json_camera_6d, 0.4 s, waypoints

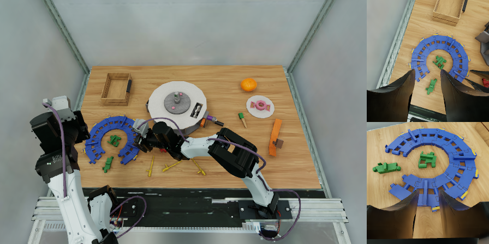R -206 84 957, -91 -9 39, 29 -83 48, 34. L -370 19 772, -21 -48 85, 97 -22 11, 43. Camera 941, -2 -50 -86
{"right": {"position": [-0.206, 0.084, 0.957], "rotation": [-0.282, -0.549, -0.787, 0.289, -0.831, 0.476], "gripper": 0.034}, "left": {"position": [-0.370, 0.019, 0.772], "rotation": [-0.133, -0.850, -0.509, 0.969, -0.220, 0.113], "gripper": 0.043}}

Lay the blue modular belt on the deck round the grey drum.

{"right": {"position": [-0.218, 0.093, 0.972], "rotation": [-0.201, -0.542, -0.816, 0.330, -0.822, 0.464], "gripper": 0.034}, "left": {"position": [-0.370, 0.019, 0.771], "rotation": [-0.134, -0.850, -0.510, 0.968, -0.222, 0.116], "gripper": 0.044}}
